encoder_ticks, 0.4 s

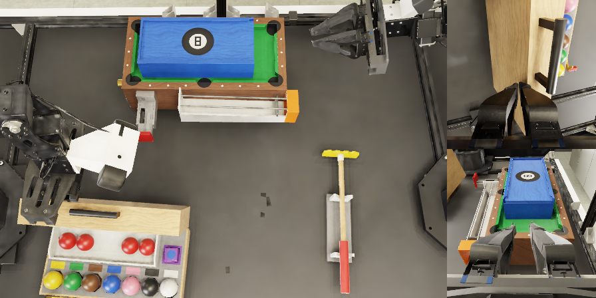R joints -66 -2 44 -84 -62 49, 252 -159 198, 2 98 -21, 100 -2 0, 16. L joints 9 -19 33 -14 80 17, -7 227 171, -25 1 -97, -97 7 25, 0. Camera -144 -2 782, 33 0 -95, -1 -100 -1
1300,2022,2553,1096,1341,2603,16,2147,1831,2426,1893,2955,2238,0

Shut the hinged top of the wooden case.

1300,2022,2553,1096,1341,2603,17,1863,1833,2471,1975,2857,1951,0
